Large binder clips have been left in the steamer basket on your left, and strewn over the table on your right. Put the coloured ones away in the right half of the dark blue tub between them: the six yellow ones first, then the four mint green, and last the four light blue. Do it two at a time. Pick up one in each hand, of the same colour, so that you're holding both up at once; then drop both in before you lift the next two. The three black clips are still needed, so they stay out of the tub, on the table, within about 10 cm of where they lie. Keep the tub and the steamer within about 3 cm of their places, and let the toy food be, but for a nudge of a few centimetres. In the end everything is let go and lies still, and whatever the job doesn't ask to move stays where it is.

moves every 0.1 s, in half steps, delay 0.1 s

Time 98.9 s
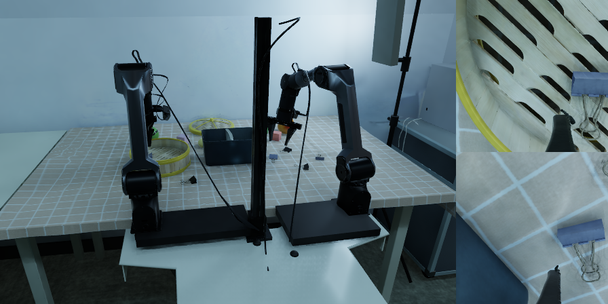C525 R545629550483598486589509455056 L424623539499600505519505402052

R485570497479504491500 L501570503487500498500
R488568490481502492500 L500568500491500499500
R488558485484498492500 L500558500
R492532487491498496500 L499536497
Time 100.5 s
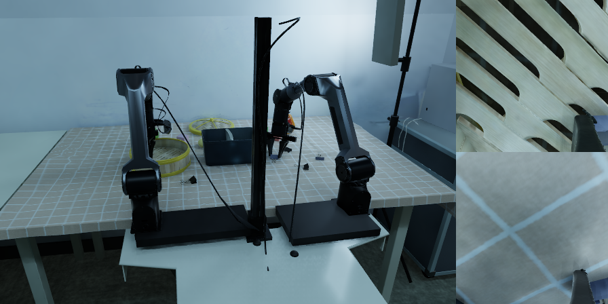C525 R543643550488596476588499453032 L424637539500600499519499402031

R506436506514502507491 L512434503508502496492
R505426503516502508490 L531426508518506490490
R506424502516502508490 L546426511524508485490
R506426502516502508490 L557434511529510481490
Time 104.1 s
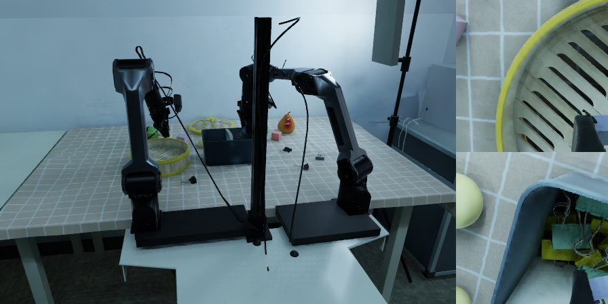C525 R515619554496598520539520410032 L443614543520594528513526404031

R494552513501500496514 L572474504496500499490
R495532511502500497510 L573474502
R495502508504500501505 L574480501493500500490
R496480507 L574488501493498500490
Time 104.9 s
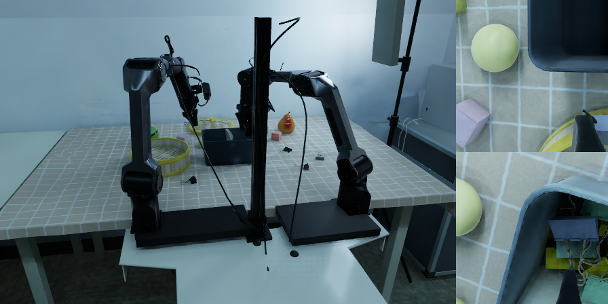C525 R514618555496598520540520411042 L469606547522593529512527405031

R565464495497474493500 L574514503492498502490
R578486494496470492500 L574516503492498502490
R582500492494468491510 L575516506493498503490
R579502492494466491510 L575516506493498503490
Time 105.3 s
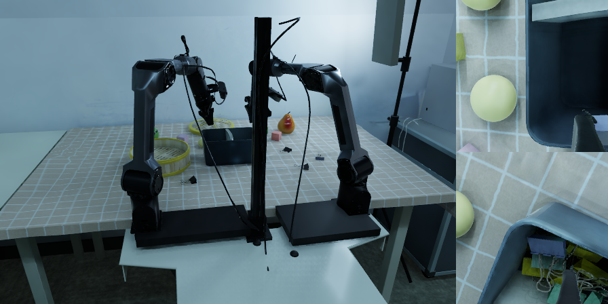C525 R526612554497598518553517417044 L483606549524593528512526404031

R578500494494466494505 L575514506493498503490
R577498496496466495500 L573514505496498502490
R577498496496466495500 L573514505
R576498497496466495500 L572516507496498502490
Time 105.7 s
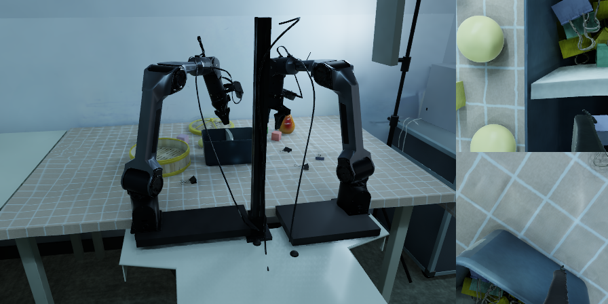C525 R540612551498599511568509427051 L498606550525593528512526404031

R576500497496466495500 L574518508
R577502496496464495500 L571522508496498502490
R577506496496464495500 L558544507495498504490
R577510496495466497500 L543564507494498506490
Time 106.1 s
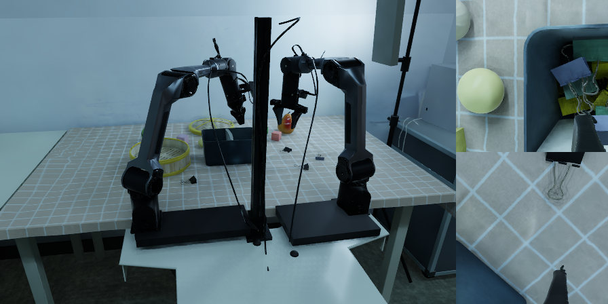C525 R554612550499600507581505441051 L512607552526592528512526404031

R577516496495466497500 L522584507493496507490
R577520496495466497500 L508592510493496507490
R574526496495466497500 L501586510493498507490
R572530499497468498500 L497582508492498509490
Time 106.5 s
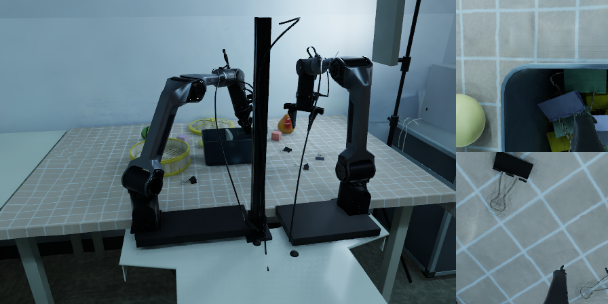C525 R567614547500600501590501457051 L517618553525594525512523403031

R568536502497470498500 L495562504493498507514
R567540503498470499500 L493542503497498505512
R557548504498474499500 L493506500501498503507
R552558505500476500500 L491482499
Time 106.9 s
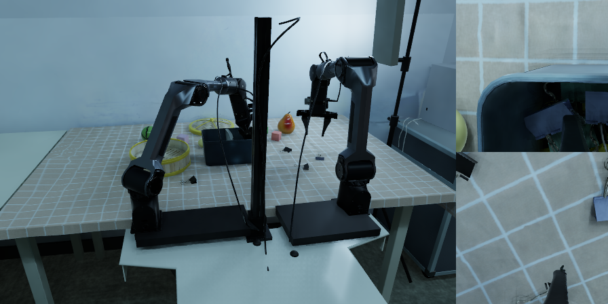C525 R580620545500600497596499472051 L517626553523595522512520403042

R531554508501484498500 L483456493
R512548510503492499500 L474432488499494502500
R502530511 L451434480497484501500
R500518512 L432448477493476500500
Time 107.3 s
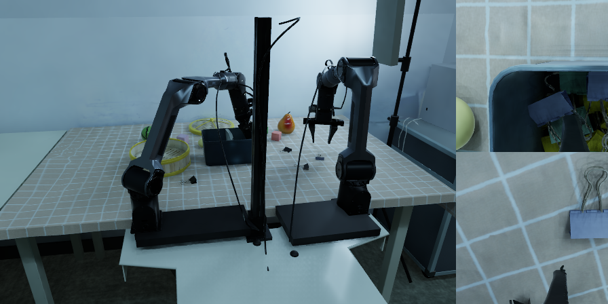C525 R585627545500600496598499480051 L516618552524594523513521403042

R500510512 L412476473486468503500
R498510511 L402500471482464505500
R499510509 L401510469481462504506
R499508509 L402510467482460502506
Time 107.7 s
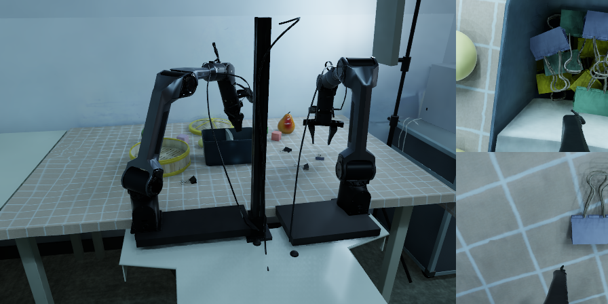C525 R585628545500600497598499480051 L505612549521595522529516405043

R499504504 L404508468483460503500
L405506469483460503500
L407506470483462503500
L404508468483462503500
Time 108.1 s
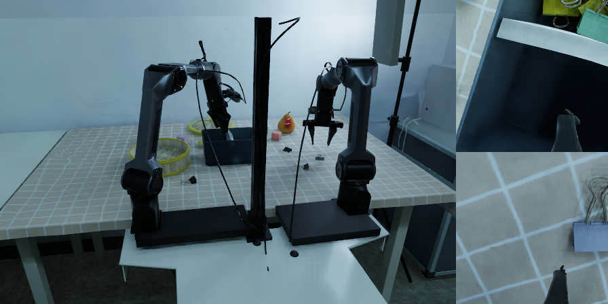C525 R585629546500600497598499480051 L490612544516597519548509413047

L403510465485460505500
L404510464485460505500
L406512465484460506500
L403512465484460506500
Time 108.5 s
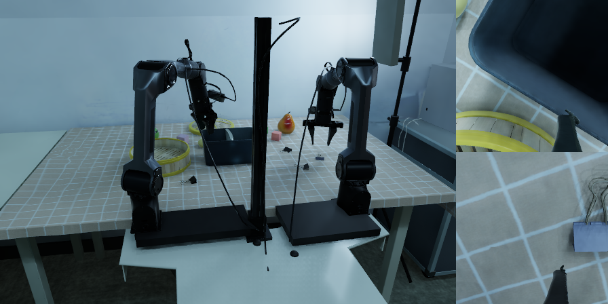C525 R585629546500600497598499480051 L476612540513598516566504425047

L403516462484460506500
L403518462486462507500
L407520463486464507500
L417520467486466507500
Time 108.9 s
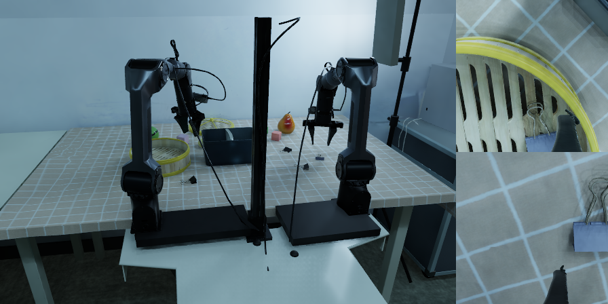C525 R585629546500600497598499480051 L462613536509599513580501440047

L433518471488474507500
L445524474488480507500
L456526476487484506500
L461528479487486506500
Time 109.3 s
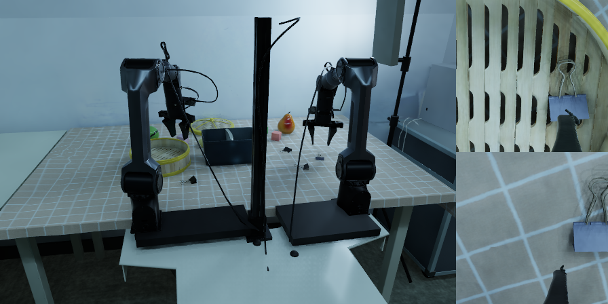C525 R585629546500600497598499480051 L453615533506599509588500452047

L465526480487488506500
L470528480487490506500
L476526482489492505500
L481528485488494504500
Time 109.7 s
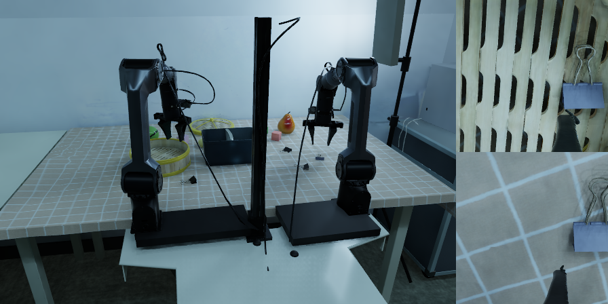C525 R585629546500600497598499480051 L450617532505600507590499457047

L484530487488496504500
L487532487487498506500
L489530488488498504500
L489524488489498505500
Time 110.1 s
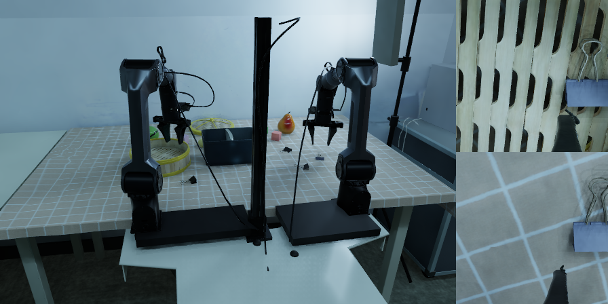C525 R585629546500600497598499480051 L449619532504600504591498458047

L489518488492498504500
L489514488492498504500
L488514490492498504500
L489514488492498504500
L488514490493500503500
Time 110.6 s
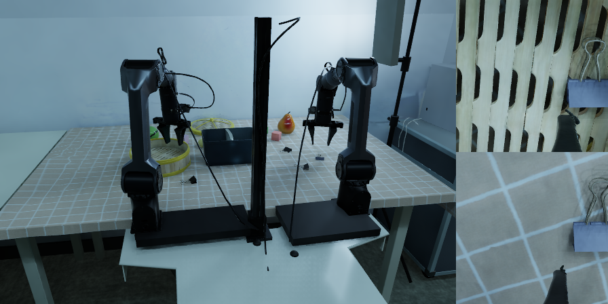C525 R585629546500600497598499480051 L449620532503600503591498459047

L491512492493500503500
L494508494
L496504495
L498502496
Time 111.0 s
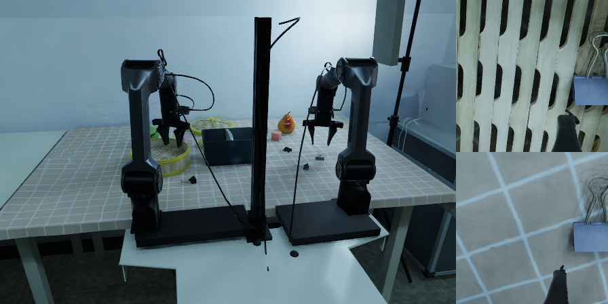C525 R585629546500600497598499480051 L448622531502600501591499458047

hold
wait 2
R500514500 L501514498
R502528501 L501528498497500501500
R503556499 L500552500497500501500
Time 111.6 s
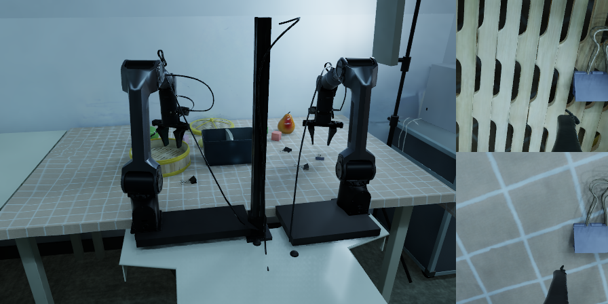C525 R585630546500600498598499480051 L448624530502600498591498459047

R504576498498498499500 L502570504497502501500
R503574499 L502566508
R503562499 L503556509
R503538499 L503532509
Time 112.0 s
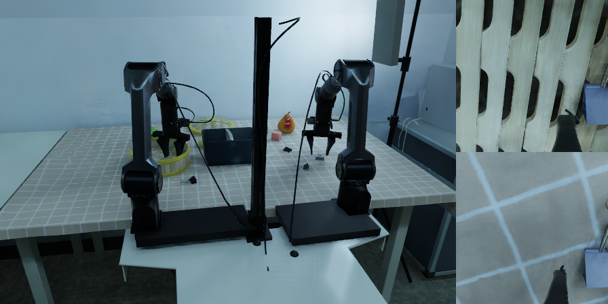C525 R585640546500600497598499480051 L447633529501600495591496459047

R503518499 L502514511
R503508499 L502504511
R503504499 L503502509
R502504497 L503502509
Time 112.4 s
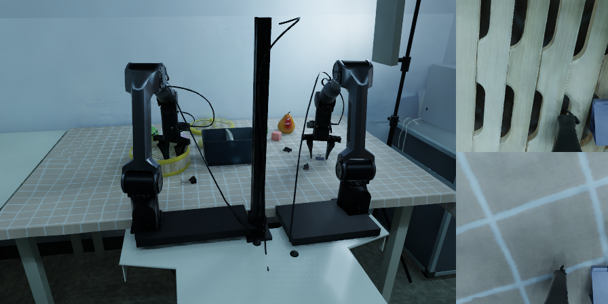C525 R585643546500600497598499480051 L447636529501600495591497459047

R502504497 L503502509
R502504497 L503502507
R501504498 L502500504
R501502498499500502471 L502500501501500498475
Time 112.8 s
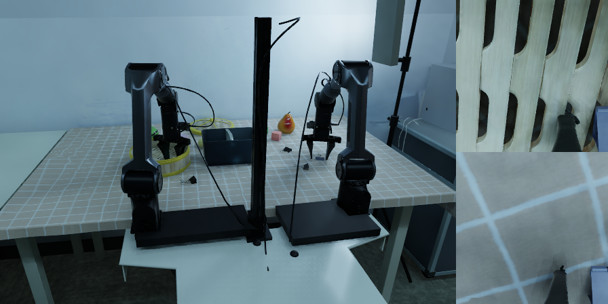C525 R585644546501600497598499481051 L447637530501600497591497459047

R501502498499500502471 L500500500500500500475
R500488500500502500484 L500490500500500500488
R497476501500502500492 L500478500500500500492
R486456500501510503492 L502458501501498498492
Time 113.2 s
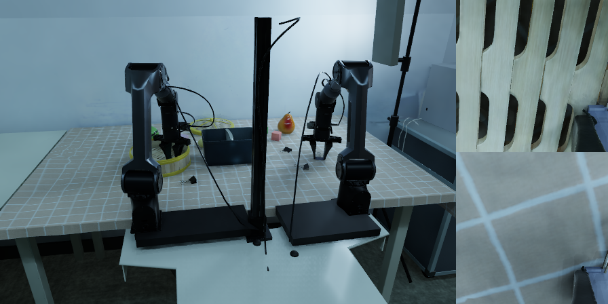C525 R585644546501600497598499482030 L447637530501600497591497459031

R473438504502518504492 L504436505503496499492
R461430505504526505490 L512424508508490498490
R450430503503532507490 L519422508511486498490
R444434502502534508490 L526426508512482496490
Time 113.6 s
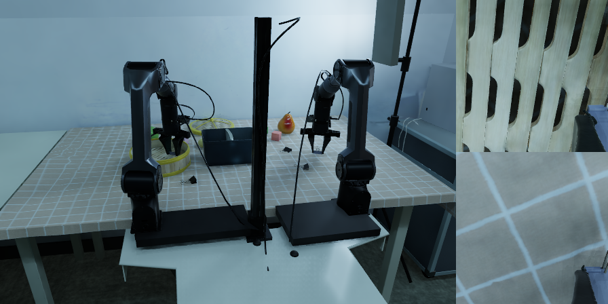C525 R581635547500600499596500471030 L448628531502600501592498461031

R441436502502536508490 L531428508513480494490
R441436502502536508490 L532428509514478493490
R442436500502536508490 L534428510514476490490
R458452499501526506490 L527446506510482492490
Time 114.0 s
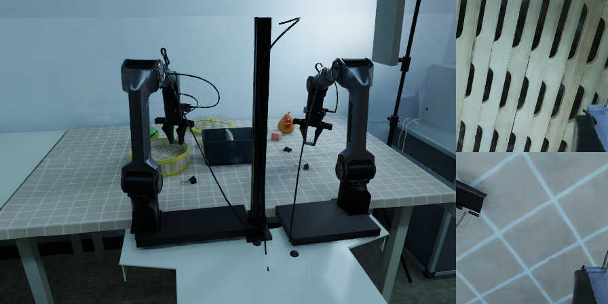C525 R574628548497600500590503456030 L452619533503600507595500469031

R476468496501514506490 L518466502504490493490
R489480495501506503490 L511480498502496497490
R491484496 L508486498
R491486496 L508486498
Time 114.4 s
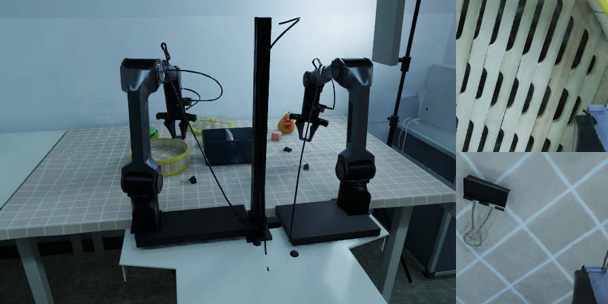C525 R571625549496600501586504449030 L453615534504599510597499474031

R491486496 L508486498
R494488498 L506488499
R496490499 L504490501
R498494499 L503496499
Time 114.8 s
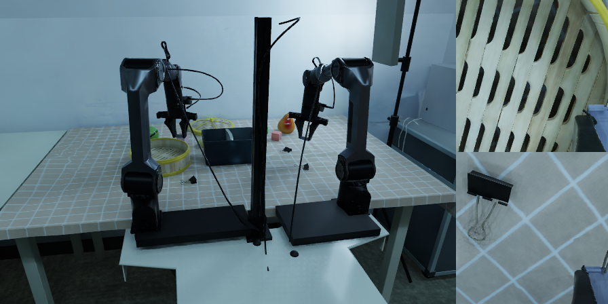C525 R570624548495600501585505448030 L454614533505599511597498475031

R498498499
hold
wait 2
R490494501499504502490 L500500500498496499490
R480486501501508503490
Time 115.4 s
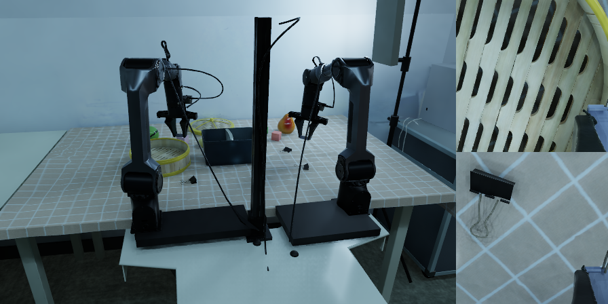C525 R570623548495600502585505448030 L454614533505599511597498475031

R461472501502514504490 L500500500498490499490
R450460500502520504490 L497502501498484499490
R438454500503524507490 L499502502499478497490
R435454500503526507490 L499502502499476497490
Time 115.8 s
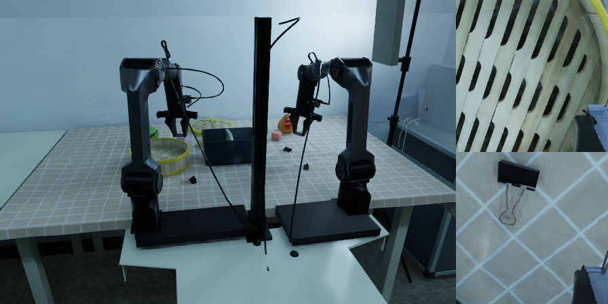C525 R563618549493600503581507441030 L454613533505599511598497481031

R431462500502528508490 L497502501498474496490
R429468499500528507490 L498502499497474498490
R426478499500530507490 L498502499497472498490
R423488500497530508490 L498502499497472498490
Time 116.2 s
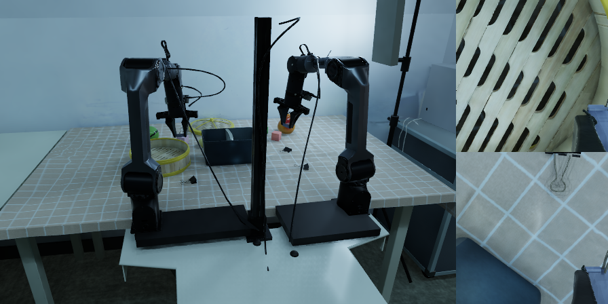C525 R551610549490599508570513430030 L454613533505599511600495495031

R421500501496532507490 L497502501498474496490
R421508501496532507490 L499502502499474497490
R421510501496532507490 L497502501498474499490
R421512503495532508490 L497502501497472498490
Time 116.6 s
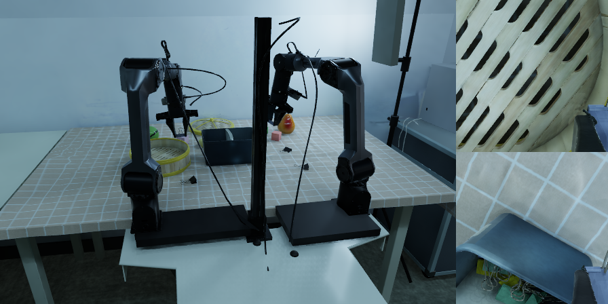C525 R537608549486599510557516419030 L454613533506599510599493510031

R420510505495532508490 L498502499497476498490
R420510505495532508490 L497502501498478499490
R420512502496532507490 L497502501498484499490
R421514501496532507490 L497502501498488499490
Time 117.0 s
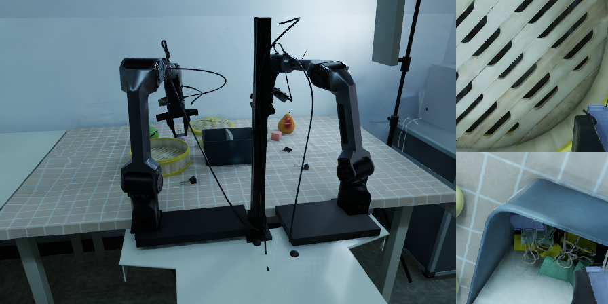C525 R523608550483598511540517410030 L454613533506599510597492524031

R428530501494528506490 L507494504501488498490
R436544503495526504490 L516486508505486496490
R458566506494518501490 L540476516507476493490
R473580509496510499490 L557468523508468488490
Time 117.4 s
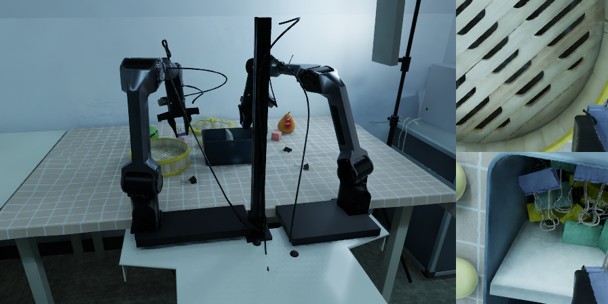C525 R512612549481598510525515404030 L456612534506599512595491531031

R487580513498504499490 L571470527507460486490
R493578510498502496490 L576478526503456485490
R497558508498502496514 L578492527498454484490
R498540506499500497511 L578502527497454483490
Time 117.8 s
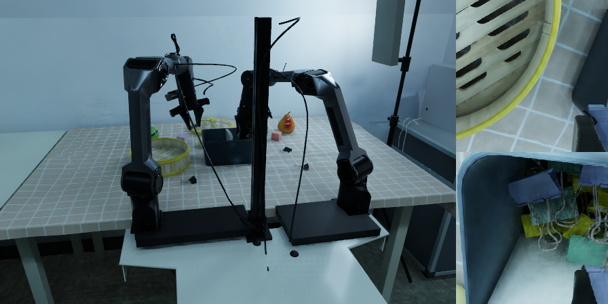C525 R509623550483598509523513403032 L468607538510598518585482550031

R502506504501500498506 L578506527494454484490
R504484501 L577508529494454484490
R519460496 L578508530494454484490
R533438493 L578508527494454484490
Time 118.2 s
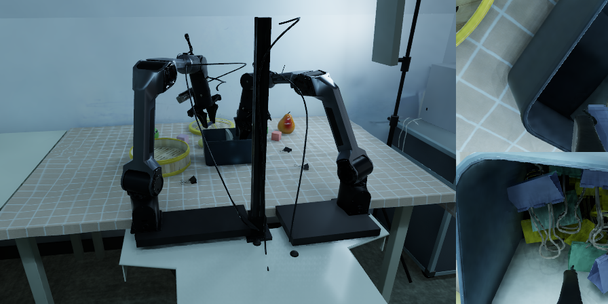C525 R509623550483598509522513403041 L481606542514597520567476570031

R553434489503500499500 L578508527495454482490
R568440487 L578508527495454482490
R581456486503500499518 L578510530495456482490
R586470482501498498518 L580508531496456481490
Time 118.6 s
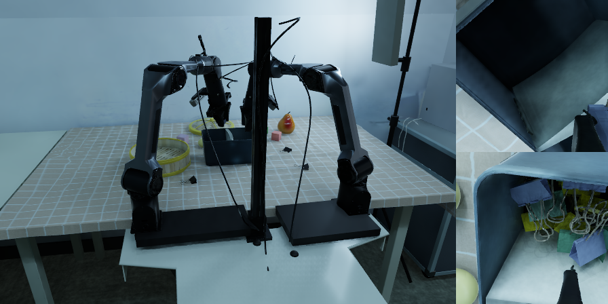C525 R516612548481598512521516404045 L494607546518596522545472585031

R587476480501498498509 L579510533496456481490
R585476479 L579510533494456480490
R582474480 L570530529494462484490
R582474480 L559550527493468488490
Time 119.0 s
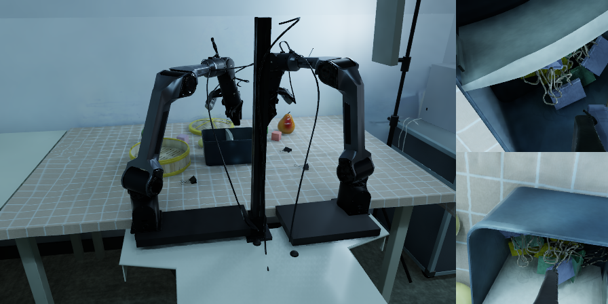C525 R531605545481597513521517404058 L509608551523594525517471594031

R582476480500498500500 L537572520493480496490
R581478479 L521582519496490499490
R556490484 L509578515495496504490
R528500490 L502576511494498506490
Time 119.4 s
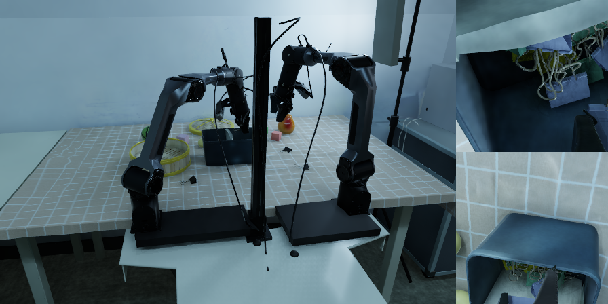C525 R542600542480597514521519404058 L514617553523595523508475596031

R511508495 L500556507494500506514
R507508497 L501536506498500503512
R507508497 L499504504502500501507
R507508497 L496480502
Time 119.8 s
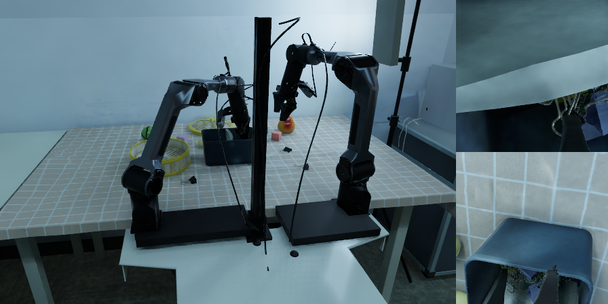C525 R544599542480597514521519404058 L514625553521596519508479597042

R507508497 L483458496506500499500
R504506498 L470438487
L451438480
L437450473
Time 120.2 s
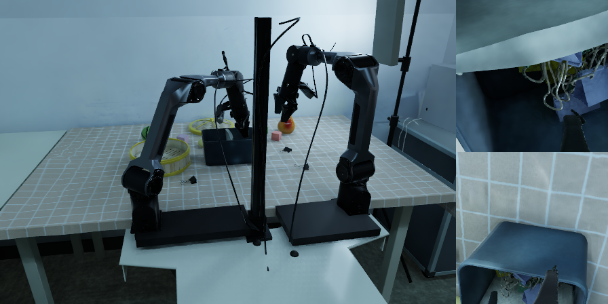C525 R545600541481597513522517404058 L512616552523595523507475596042

L423468471
L420478469
L420482469499502502518
L422480470502502501518
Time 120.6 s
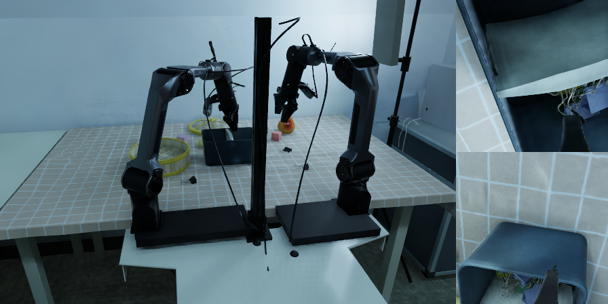C525 R545600541481597513522517404058 L501611547522595522507476597046

L425478472503502499509
L425478475
L425480475
L424480474
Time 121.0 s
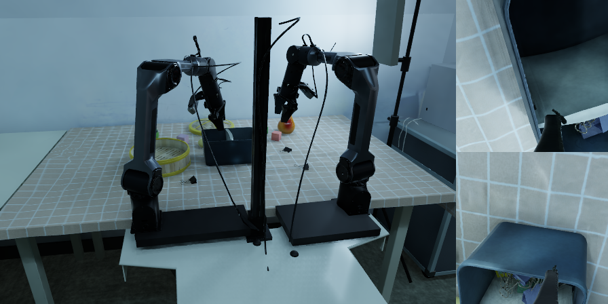C525 R545600541481597513522517404058 L489606541523595521507477597060

L449488483
L453490484
L453492484
L455494480
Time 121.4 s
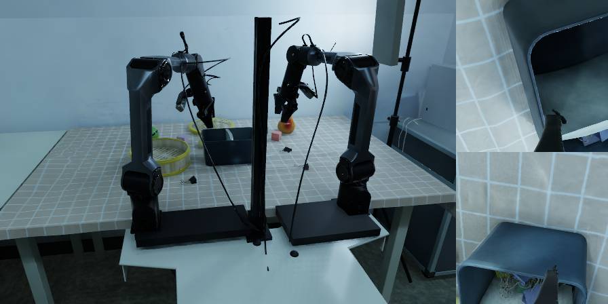C525 R545600541481597513522517404058 L480602537523594523507475596060

L464498486
L468500486
L471500486
L473500487
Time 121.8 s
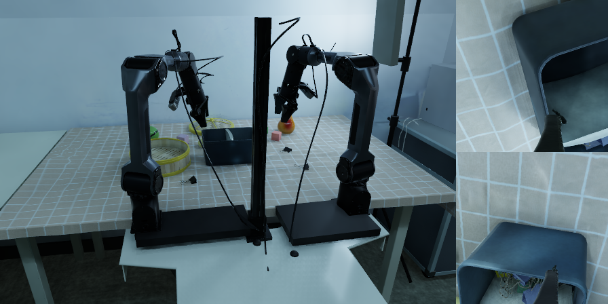C525 R545600541481597513522517404058 L475601536523594523507475596060

L476500489
L478500490
L476502489
L476502489
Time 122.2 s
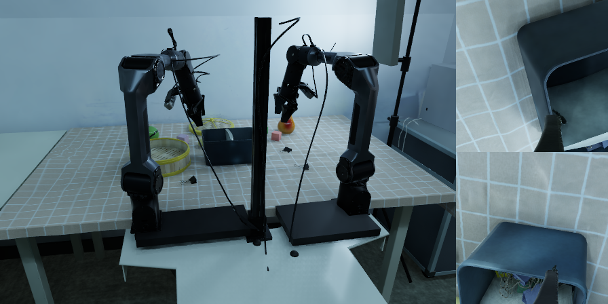C525 R545600541481597513522517404058 L472600534524594523507474596060

L481502490
L486504493
L492506495
L493506496
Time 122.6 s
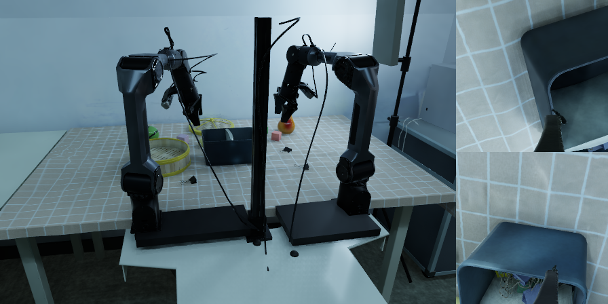C525 R545600541481597513522517404058 L470599534524594523507474596060

L493506496
L493506496
L495506497
L497504498
hold
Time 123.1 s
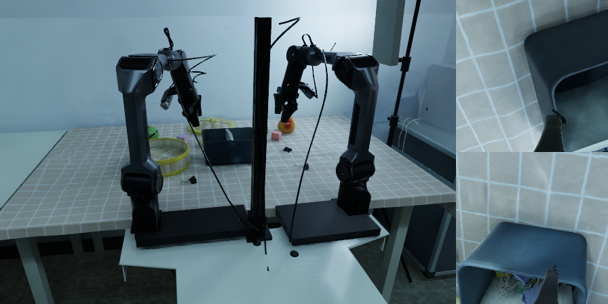C525 R545600541481597513522517404058 L470600533523595523508475597060

hold
hold
hold
hold
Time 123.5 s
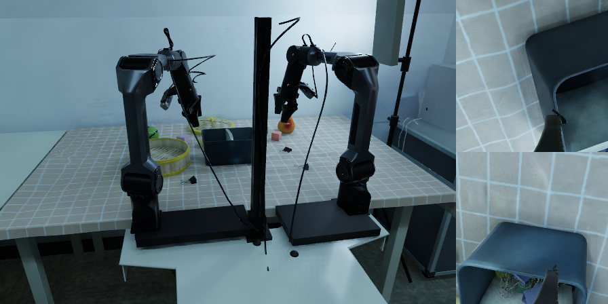C525 R545600541481597513522517404058 L469600533523595522508475597060

hold
hold
hold
hold
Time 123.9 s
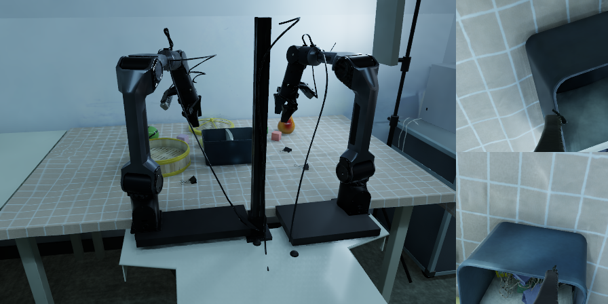C525 R545600541481597513522517404058 L469600533523595522508475597060

hold
hold
hold
hold
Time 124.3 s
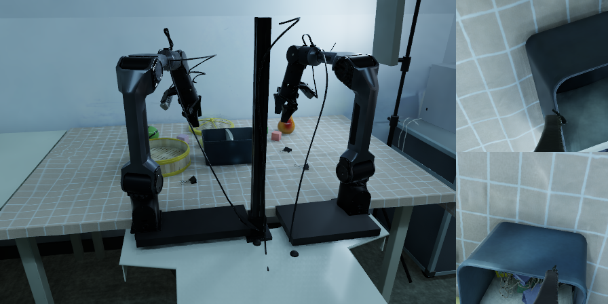C525 R545600541481597513522517404058 L469600533523595522508475597060

done
